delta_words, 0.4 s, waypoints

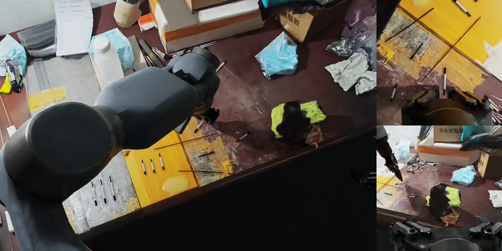R 371 804 293, -50 59 64, 80 2 60, 103. L 40 918 421, 12 98 17, -84 0 55, 15. Camera 944, 0 92 40, 100 0 0

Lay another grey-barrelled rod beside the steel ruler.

L left 7 down 20 near 1 tipaway 0 open 2
